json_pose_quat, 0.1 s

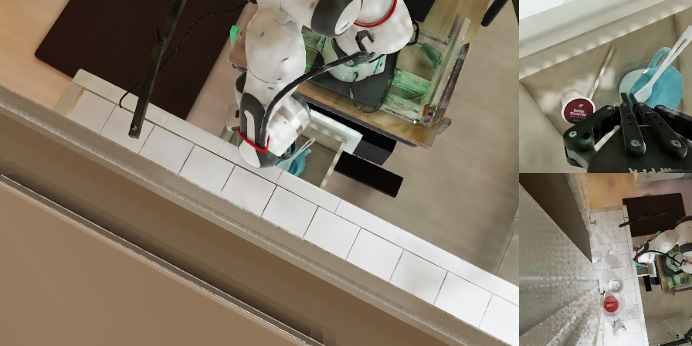R 291 -91 -140, 12 24 -96, 41 87 27, 7. Camera 707 41 1516, -20 -9 -98, -39 92 0
{"arm": {"position": [0.291, -0.091, -0.140], "rotation": [0.031, 0.217, 0.967, 0.131], "gripper": 0.007}}

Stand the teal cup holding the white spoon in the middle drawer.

{"arm": {"position": [0.279, -0.096, -0.140], "rotation": [0.022, 0.209, 0.971, 0.111], "gripper": 0.000}}
